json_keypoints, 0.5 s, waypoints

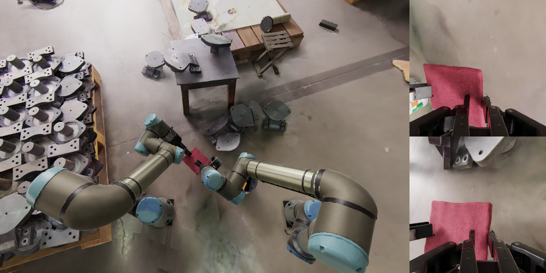R 233 145 96, 40 16 -90, -58 -71 -39, 23. L 321 234 93, -22 -49 -84, 67 55 -50, 23. Camera -25 115 1107, 41 2 -91, 2 -100 -2
{"right": {"points": [184.6, 125.4, 203.9, 245.5, 160.1, 104.2, 220.6, 129.5, 87.5]}, "left": {"points": [347.5, 293.0, 193.4, 335.1, 245.5, 81.8, 306.1, 222.0, 103.4]}}

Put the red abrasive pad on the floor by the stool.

{"right": {"points": [177.4, 130.2, 177.5, 238.3, 160.7, 76.3, 211.8, 130.5, 60.5]}, "left": {"points": [344.7, 288.6, 162.3, 329.0, 239.8, 51.7, 299.5, 218.1, 73.7]}}
